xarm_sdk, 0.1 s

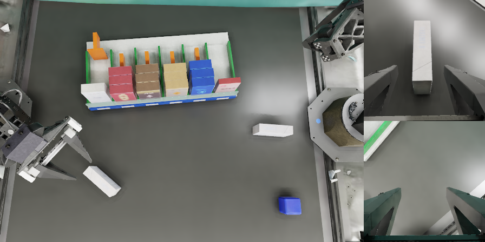R 154 -295 215, 29 33 -90, 75 -67 0, 43. L -126 210 84, -54 -68 -50, -78 63 -1, 42. Camera -137 -3 677, 21 -3 -98, 1 -100 4
right.set_servo_cartesian([154.1, -294.7, 215.2, -179.8, -25.8, 48.1])
right.set_gripper_position(646)
left.set_servo_cartesian([-125.6, 210.1, 84.1, -178.7, -59.7, -129.9])
left.set_gripper_position(637)

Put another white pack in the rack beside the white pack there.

right.set_servo_cartesian([153.9, -294.5, 215.2, -179.7, -25.9, 48.1])
left.set_servo_cartesian([-126.4, 211.9, 80.5, -180.0, -59.4, -128.9])
left.set_gripper_position(650)
